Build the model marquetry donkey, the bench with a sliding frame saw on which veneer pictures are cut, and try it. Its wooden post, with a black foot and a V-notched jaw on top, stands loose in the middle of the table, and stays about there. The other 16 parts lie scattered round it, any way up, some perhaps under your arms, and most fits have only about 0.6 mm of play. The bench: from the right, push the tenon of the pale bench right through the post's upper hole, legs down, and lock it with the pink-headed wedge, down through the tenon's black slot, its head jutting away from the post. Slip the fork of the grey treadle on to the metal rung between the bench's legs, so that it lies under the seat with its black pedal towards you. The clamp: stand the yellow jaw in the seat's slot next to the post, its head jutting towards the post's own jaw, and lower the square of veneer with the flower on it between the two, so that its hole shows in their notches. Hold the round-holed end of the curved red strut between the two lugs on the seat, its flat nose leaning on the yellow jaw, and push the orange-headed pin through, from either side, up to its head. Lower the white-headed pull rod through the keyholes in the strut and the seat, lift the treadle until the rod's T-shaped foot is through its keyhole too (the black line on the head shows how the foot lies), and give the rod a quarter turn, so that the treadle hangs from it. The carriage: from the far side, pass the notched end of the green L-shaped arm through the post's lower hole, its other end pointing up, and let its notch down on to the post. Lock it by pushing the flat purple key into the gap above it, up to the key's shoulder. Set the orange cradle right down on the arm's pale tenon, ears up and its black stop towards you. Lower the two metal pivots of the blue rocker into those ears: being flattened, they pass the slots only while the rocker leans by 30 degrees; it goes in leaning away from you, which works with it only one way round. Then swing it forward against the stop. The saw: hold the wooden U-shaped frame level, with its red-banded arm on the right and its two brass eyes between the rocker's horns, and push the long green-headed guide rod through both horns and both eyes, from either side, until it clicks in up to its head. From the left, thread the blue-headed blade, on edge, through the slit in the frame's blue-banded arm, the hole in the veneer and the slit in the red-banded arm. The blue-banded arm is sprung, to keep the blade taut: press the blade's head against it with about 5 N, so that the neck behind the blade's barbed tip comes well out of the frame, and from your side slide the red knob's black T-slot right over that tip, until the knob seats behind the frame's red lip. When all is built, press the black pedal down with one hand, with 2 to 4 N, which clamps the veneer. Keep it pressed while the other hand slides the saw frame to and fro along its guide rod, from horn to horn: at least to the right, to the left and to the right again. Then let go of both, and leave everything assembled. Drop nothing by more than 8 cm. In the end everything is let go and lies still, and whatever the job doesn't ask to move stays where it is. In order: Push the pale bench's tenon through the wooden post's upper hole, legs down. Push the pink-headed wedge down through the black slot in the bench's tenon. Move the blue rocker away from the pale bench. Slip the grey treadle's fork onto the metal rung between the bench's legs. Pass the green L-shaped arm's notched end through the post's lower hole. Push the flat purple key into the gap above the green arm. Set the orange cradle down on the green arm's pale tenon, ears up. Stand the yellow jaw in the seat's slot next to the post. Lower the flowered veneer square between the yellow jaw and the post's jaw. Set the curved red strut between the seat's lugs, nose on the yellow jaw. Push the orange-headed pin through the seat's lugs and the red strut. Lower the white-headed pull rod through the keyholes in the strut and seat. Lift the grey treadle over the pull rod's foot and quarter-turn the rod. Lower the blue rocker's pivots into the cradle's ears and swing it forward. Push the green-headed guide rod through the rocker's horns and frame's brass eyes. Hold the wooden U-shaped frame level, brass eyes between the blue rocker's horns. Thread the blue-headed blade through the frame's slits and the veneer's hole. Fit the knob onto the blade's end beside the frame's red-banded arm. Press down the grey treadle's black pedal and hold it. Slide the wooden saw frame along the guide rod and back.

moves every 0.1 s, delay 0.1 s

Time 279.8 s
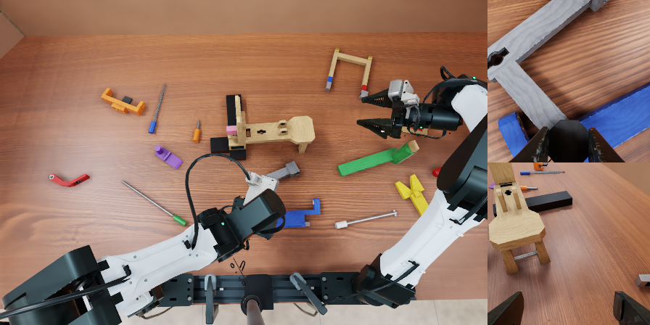C572 R572667339410535528530500595063 L515690284535585539591479465027

L507508537521480510490
L501505531517485508490
L497501529513492506490
L495499527510497504490
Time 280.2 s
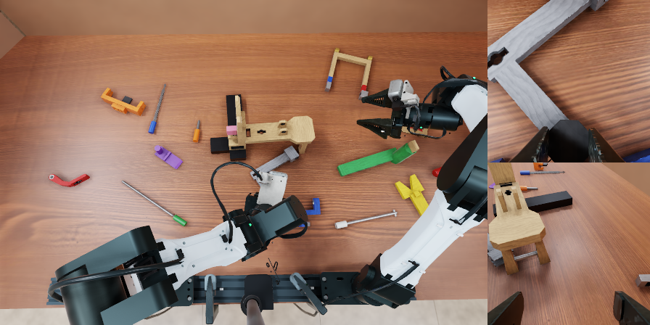C572 R572667339410535528530500595063 L518694291524580555596489474027

L496498525508501503490
L492501523507502505490
L492503516505502506490
L492504512504504506490
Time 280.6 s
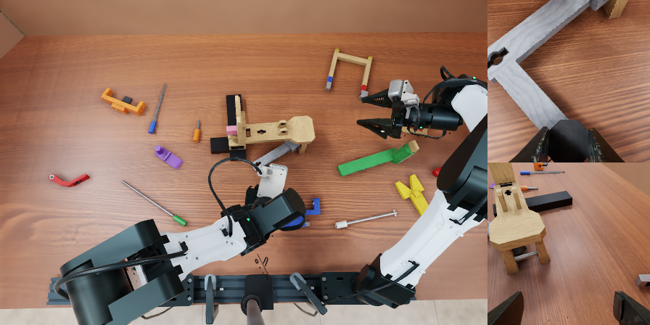C572 R572667339410535528530500595063 L518692296526576559595488473027

L492505512503505506490
L492504513503506505490
L492504512503507505490
L493504509502506505490
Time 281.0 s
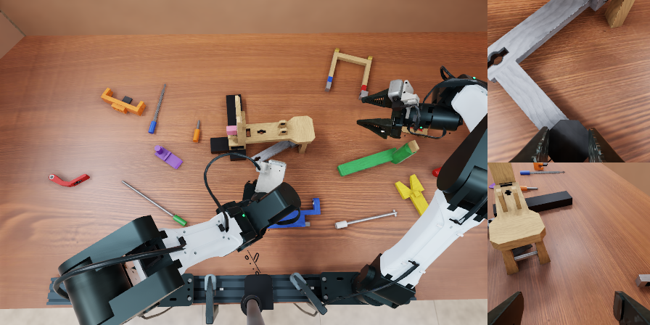C572 R572667339410535528530500595063 L517692299529575560594489468027

L493505506501504505490
L495503505501502504490
L495503505501501504490
L495503504501501504490
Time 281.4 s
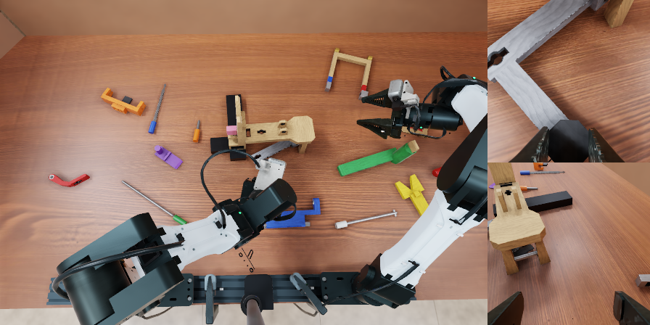C572 R572667339410535528530500595063 L517693300530575559593490465027

L495503504501501503490
L496502504501500503490
L496502503
L497502502
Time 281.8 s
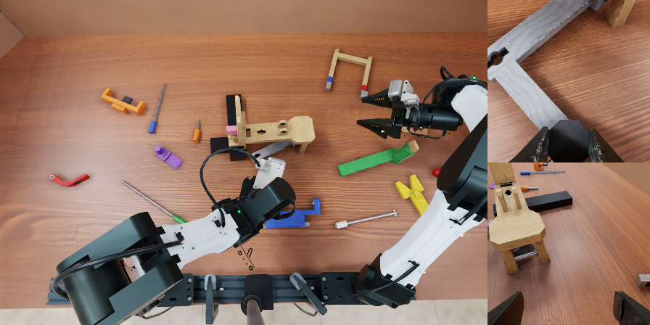C572 R572667338410535528530500595063 L516693300529575559593492464027

L498502502
L498502501
hold
L499499502
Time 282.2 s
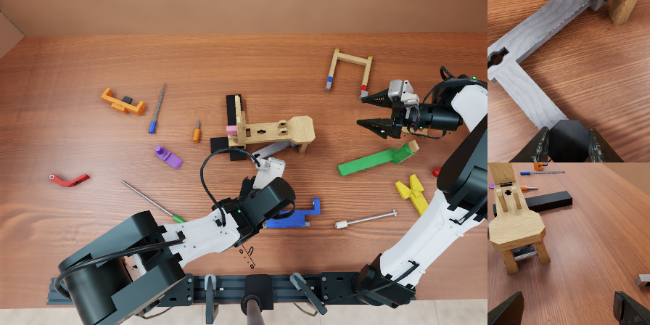C572 R572667338410535528530500595063 L516694300529576559593493464027

hold
hold
hold
hold
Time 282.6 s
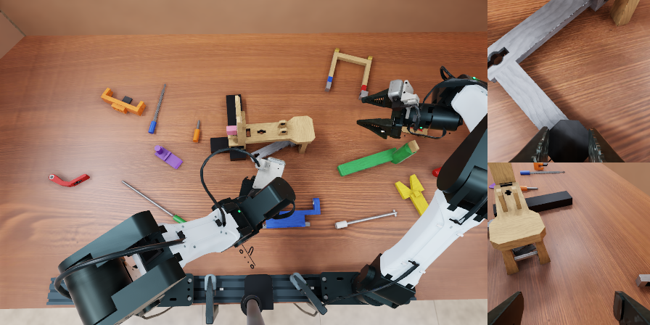C572 R572667338410535528530500595063 L516694301528576559593494464027

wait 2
L501499501
L502498502
L502497503
L503496503
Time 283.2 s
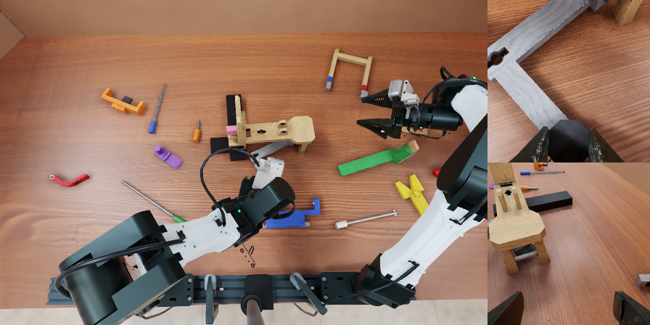C572 R572667338410535528530500595063 L515694301527576559593494465027

L505495503
L505495503
L505495503
L505495502
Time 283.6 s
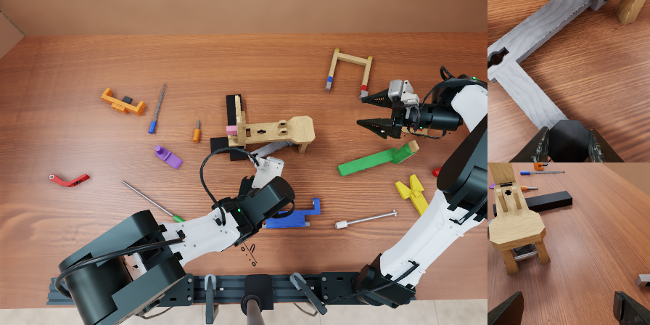C572 R572667338410535528530500595063 L515694301527576559594494465027

L505495502
L504496502
L503498501
L502499500
hold
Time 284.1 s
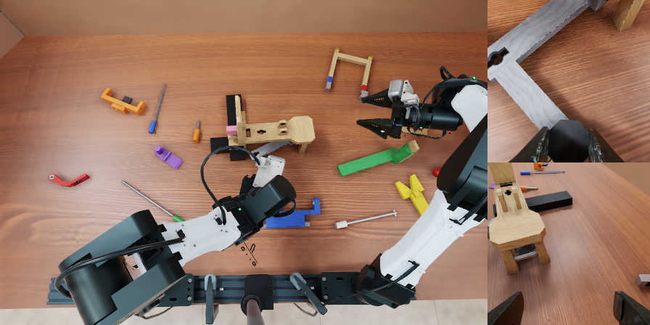C572 R572667338410535528530500595063 L516693302527575560593494465027

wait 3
L502500499
L503500498
L504500498
L504501497
L504501497
L504501497499500501490
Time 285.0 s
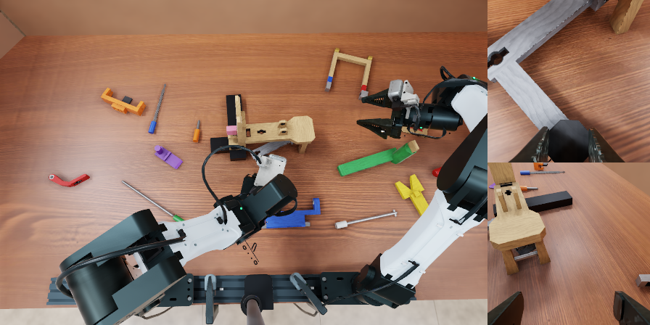C572 R572667338410535528530500595063 L517693302527576560593494465027

L504501495
L504501494
L503500494
L502501494
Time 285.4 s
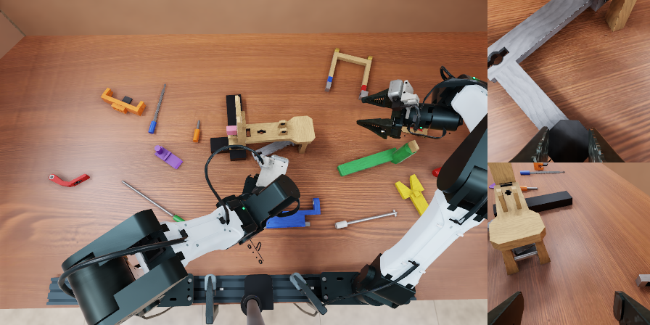C572 R572667338410535528530500595063 L518693301527576559593495464027

L502500494
L502500494
L501500495
L501500495
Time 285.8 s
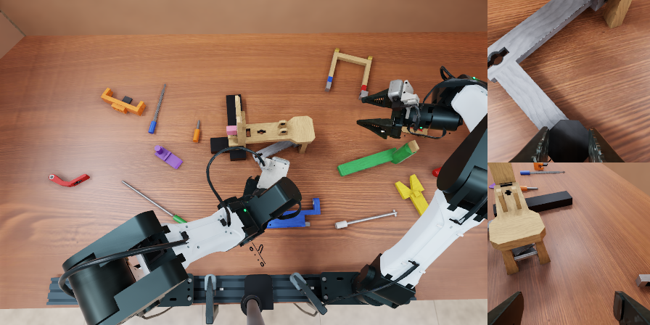C572 R572667338410535528530500595063 L518693300527576559593495464027

L501500496
L501500496
L501500496
L501500496
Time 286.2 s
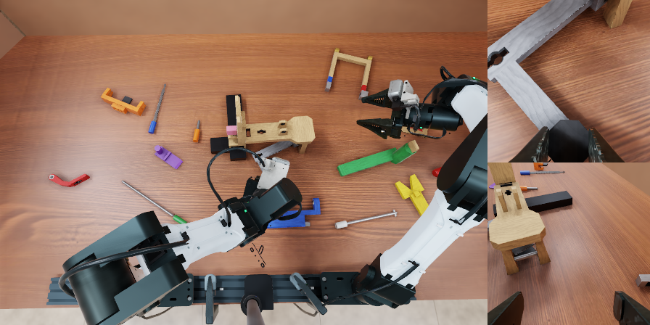C572 R572667338410535528530500595063 L518693300526576559594495465027

L501500497
L501501497
L501501498
L500501498
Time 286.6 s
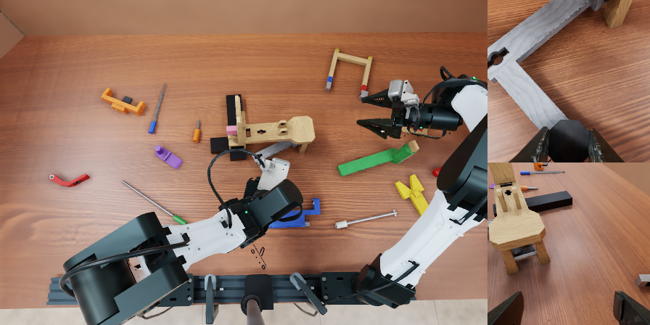C572 R572667338410535528530500595063 L518693300526576560594494466027

L500501498
L500501498
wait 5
L498501500500502500490
L497501502500504500490
L495501504500506500490
L494500505500507501490
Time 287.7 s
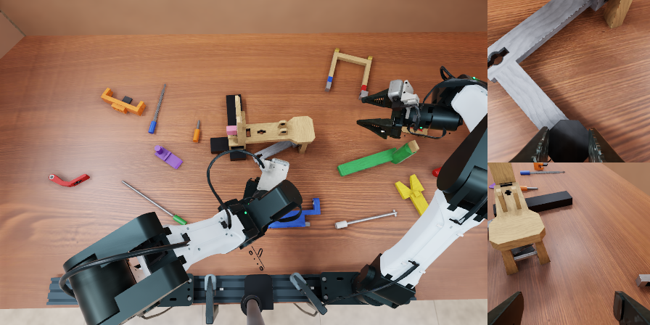C572 R572667338410535528530500595063 L518693300527575560593494465027

L494500505500508501490
L494498506500508500490
L494498506500509500490
L495498506500509500490
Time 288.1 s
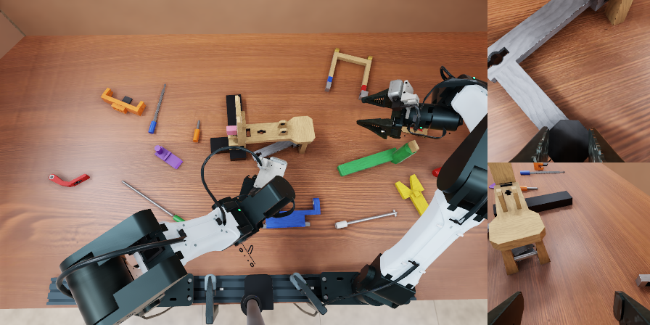C572 R572667338410535528530500595063 L516694301530576558591495459027

L495498506501509500490
L495498506501509500490
L495498506501509500490
L495498506500509500490
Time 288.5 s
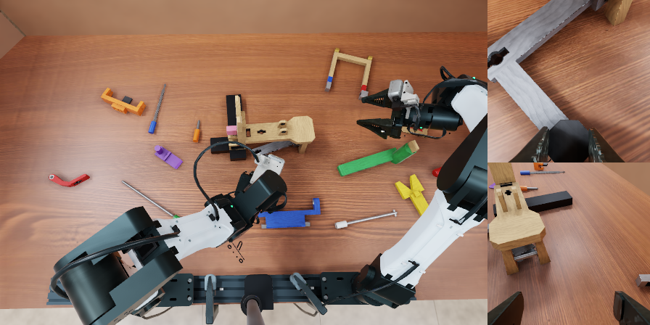C572 R572667338410535528530500595063 L515694303534575556588495453027

L495498506500509500490
L495498506501509500490
L495498506501509500490
L495498506501509500490
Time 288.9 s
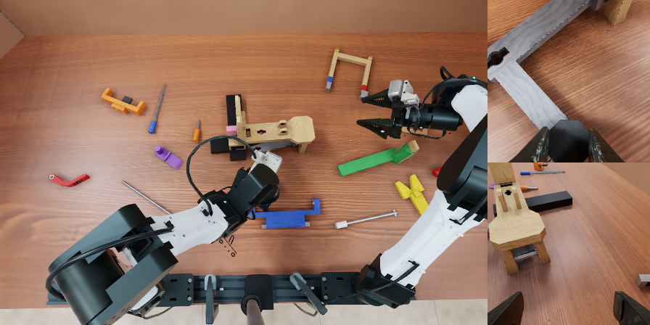C572 R572667338410535528530500595063 L513694304537576554585495447027

L495498506501509500490
L495499506501509500490
L494499506501510500490
L494499506501510500490
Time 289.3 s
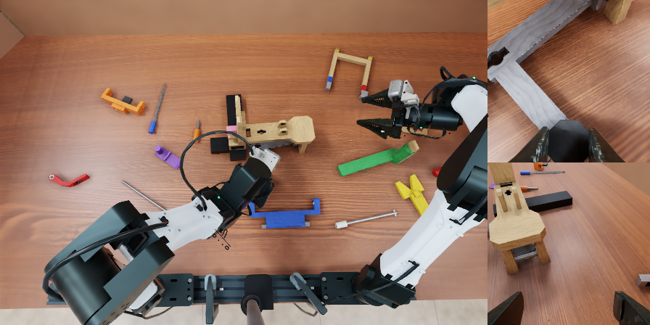C572 R572667338410535528530500595063 L512694306541575551581495442027

L494499506501509500490
L494499506501509501490
L497500505501507500490
L500500504501505499490
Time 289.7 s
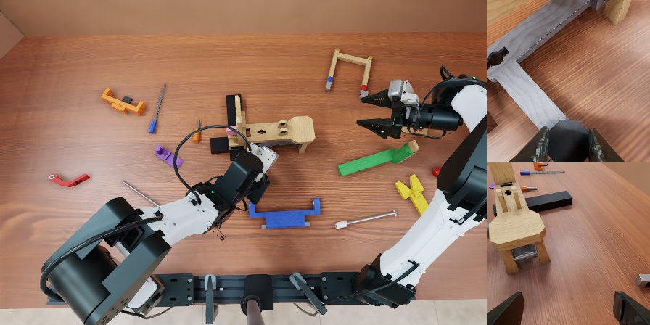C572 R572667338410535528530500595063 L511694308544575549577496436027

L501500503501503498490
L502501504500502498490
L501503504500502497490
L502504504500502496490
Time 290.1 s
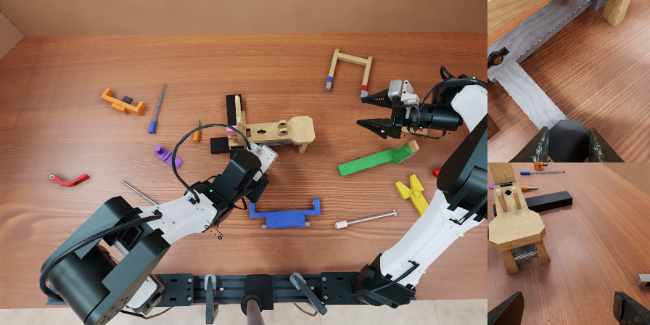C572 R572667338410535528530500595063 L511694308546574549576496435027

L502505503500502496490
L503504503500501496490
L502504503499501495490
L502504504499501495490
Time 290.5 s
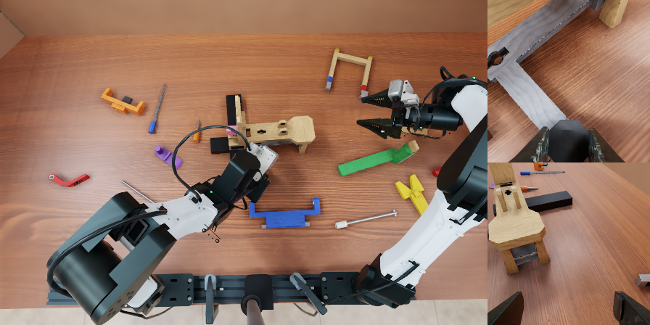C572 R572667338410535528530500595063 L512694309548572549575494434027

L501504503499501496490
L500503502499500497490
L499502502
L498502503
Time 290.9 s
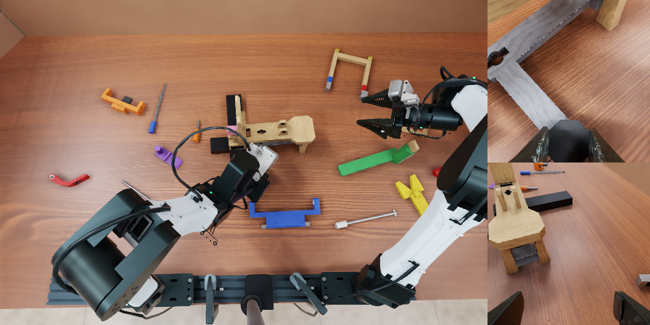C572 R572667338410535528530500595063 L513695309550571549575493434027

L498502503
L498502503
hold
hold
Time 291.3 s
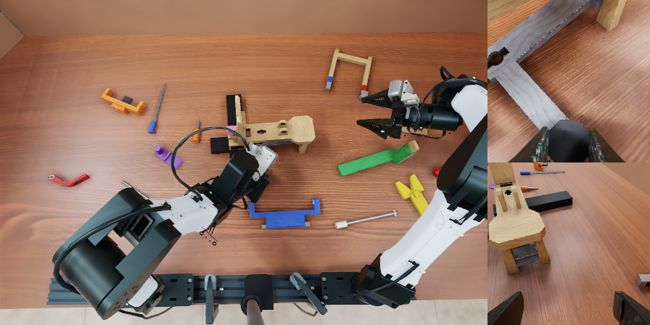C572 R572667338410535528530500595063 L513695309551571549575492434027

hold
hold
hold
hold
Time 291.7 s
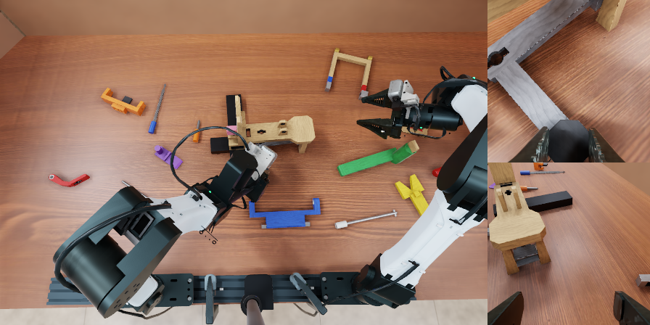C572 R572667338410535528530500595063 L513695309551571549575491434027

R504495492498505499493 L500500500500500500523
R508490484497511497493 L500500500500500500523
R511481474495518496500 L499501500500500501515
R516471470494523496500 L498501501
